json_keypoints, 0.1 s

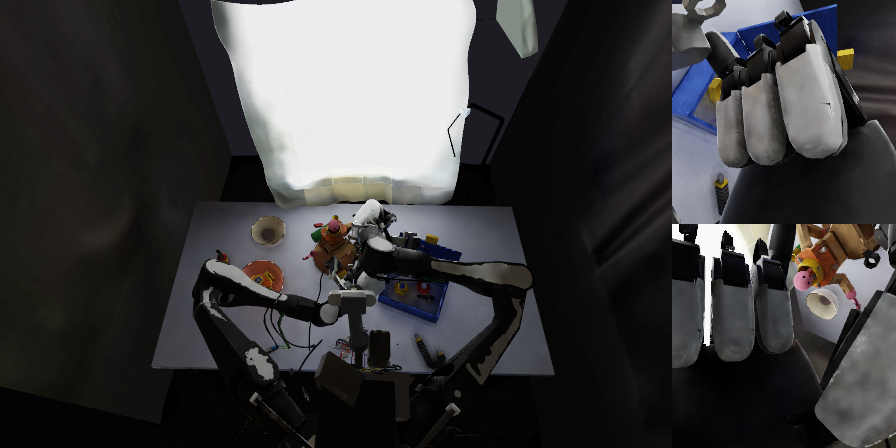R 387 -90 303, -2 -20 -98, -95 -29 7, 64, tips 31 119 77, 34 29 83, 22 77 10, 38 76 -3, 52 74 -17. L 381 -22 113, 38 6 -92, 44 -89 12, 43, tips 32 -102 75, 33 -34 78, 21 -71 12, 36 -70 -1, 51 -70 -13. Camera -127 9 1200, 53 3 -85, 4 -100 -2
{"right": {"points": [389.2, -65.8, 420.2, 427.6, -77.4, 299.5, 347.1, -101.9, 305.7], "thumb": [30.7, 118.9, 76.8], "index": [34.0, 29.2, 83.0], "middle": [22.3, 77.3, 9.7], "ring": [38.3, 75.8, -3.0], "little": [51.8, 74.1, -17.4]}, "left": {"points": [334.7, -29.3, 223.0, 394.5, -49.8, 116.3, 367.2, 6.1, 108.7], "thumb": [31.9, -102.1, 75.4], "index": [32.7, -33.7, 78.3], "middle": [21.3, -70.9, 11.7], "ring": [35.6, -69.9, -0.6], "little": [51.1, -69.6, -12.6]}}

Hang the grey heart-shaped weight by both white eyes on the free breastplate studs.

{"right": {"points": [388.9, -65.9, 420.1, 430.5, -76.4, 299.2, 343.8, -102.9, 305.8], "thumb": [30.9, 118.3, 76.8], "index": [34.1, 30.0, 82.9]}, "left": {"points": [335.7, -44.8, 234.3, 396.4, -34.0, 130.9, 386.9, -16.5, 129.0], "thumb": [31.8, -102.2, 75.4]}}
